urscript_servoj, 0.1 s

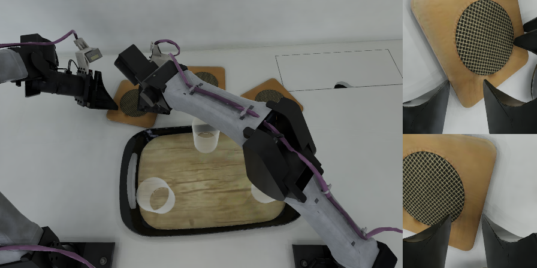R joints 50 151 134 -41 13 51, 401 154 23, 49 26 -83, 0 -96 -29, 38. L joints 11 122 80 -36 46 31, 409 281 28, 28 -67 -69, -50 -71 49, 42. Camera 72 1 576, 40 1 -92, 1 -100 -1
servoj([0.8722, 2.6410, 2.3390, -0.7168, 0.2185, 0.8865]) # right
rq_move(143) # right
servoj([0.1928, 2.1306, 1.3973, -0.6254, 0.7960, 0.5383]) # left
rq_move(132) # left

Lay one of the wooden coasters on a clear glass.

servoj([0.8712, 2.6347, 2.3229, -0.7047, 0.1879, 0.8837]) # right
servoj([0.1738, 2.0744, 1.2850, -0.4853, 0.8124, 0.3638]) # left
rq_move(130) # left
